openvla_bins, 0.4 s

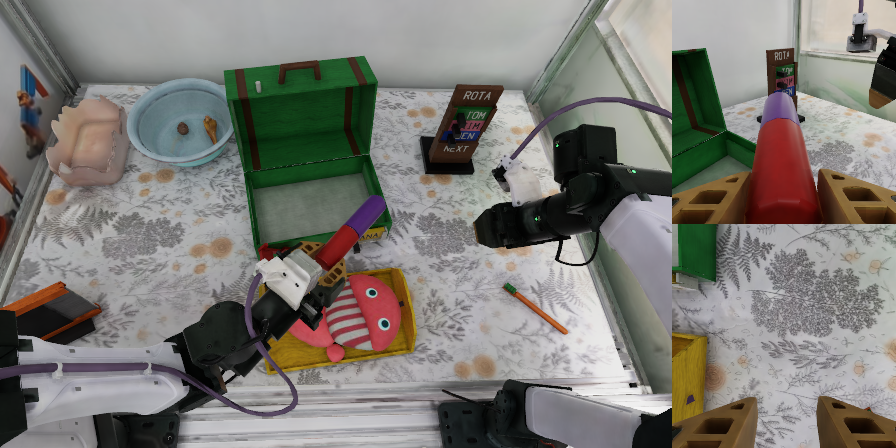R 253 12 639, -31 18 93, 94 -10 33, 29. L -11 48 557, 65 -65 39, 76 59 -28, 32. Camera 702, 6 -48 -88

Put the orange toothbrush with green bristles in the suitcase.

154 151 145 135 123 92 78 128 127 128 128 128 128 0
